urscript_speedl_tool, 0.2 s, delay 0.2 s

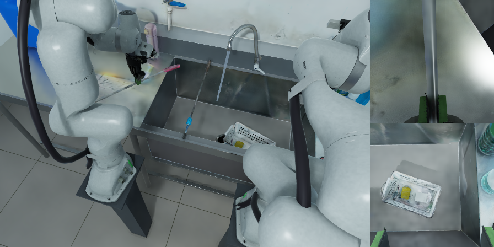R 448 571 617, 14 87 47, 96 -1 -26, 88. L -234 884 895, -1 99 -12, 61 -9 -79, 10. Camera 1313, 0 81 58, 100 0 0

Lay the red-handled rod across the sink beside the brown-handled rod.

speedl(in_tool([0.000, 0.000, 0.000, 0.00, 0.00, 0.00]), a=5) # right
rq_move(0) # right
speedl(in_tool([0.097, 0.102, -0.005, 0.06, 0.05, -0.48]), a=5) # left
rq_move(255) # left
